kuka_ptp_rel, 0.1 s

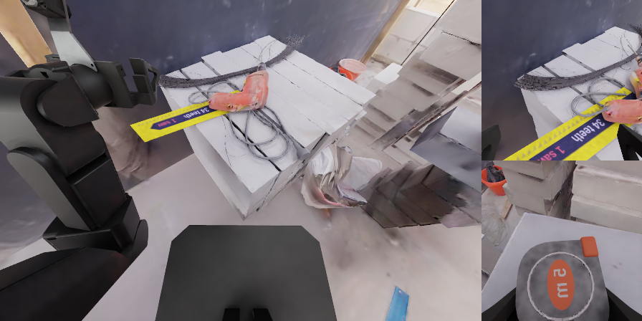R joints -57 89 82 -79 -105 -23 8, 502 -722 652, 67 -49 -56, -59 -80 0, 62. L joints 19 -16 4 137 19 7 -83, 517 242 783, 95 -9 -31, -9 -100 0, 99. Torso joints 234. Base. Camera 218 23 956, 50 0 -87, 0 -100 1

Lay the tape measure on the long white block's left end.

R: PTP_REL {A1 0.35, A2 -0.79, A3 0.22, A4 0.00, A5 -0.93, A6 -0.48, A7 -0.70}
R: GRIP(43.5)
